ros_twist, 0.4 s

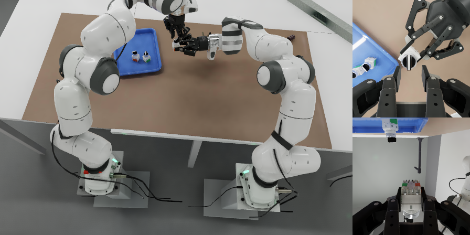R 581 67 160, -24 97 0, -97 -24 0, 32. L 572 70 231, 0 1 -100, -52 -85 0, 36. Camera -283 16 1114, 43 2 -90, 8 -100 2

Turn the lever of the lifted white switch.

right_twist: {linear: {x: 0.000, y: 0.000, z: 0.002}, angular: {x: 0.00, y: 0.00, z: 0.00}}
right_gripper: {position: 0.000}
left_twist: {linear: {x: -0.001, y: 0.000, z: -0.008}, angular: {x: 0.00, y: 0.00, z: 0.00}}
left_gripper: {position: 0.036}
